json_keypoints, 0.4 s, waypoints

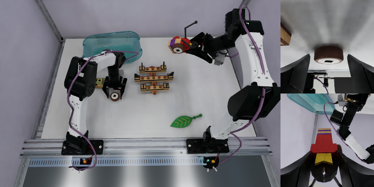R 364 -198 315, 33 61 -72, -94 28 -19, 44. L 283 166 16, -26 3 -97, -12 -99 0, 72. Camera -165 17 872, 48 0 -88, -1 -100 -1
{"right": {"points": [324.4, -272.1, 400.7, 394.0, -207.5, 320.6, 333.8, -189.4, 308.5]}, "left": {"points": [313.5, 162.5, 131.8, 277.1, 120.6, 16.0, 288.0, 211.6, 15.9]}}

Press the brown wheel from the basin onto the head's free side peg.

{"right": {"points": [324.7, -272.2, 400.5, 387.5, -205.8, 318.9, 340.7, -191.7, 309.6]}, "left": {"points": [313.8, 162.5, 131.6, 279.7, 137.4, 15.7, 286.5, 194.7, 15.6]}}
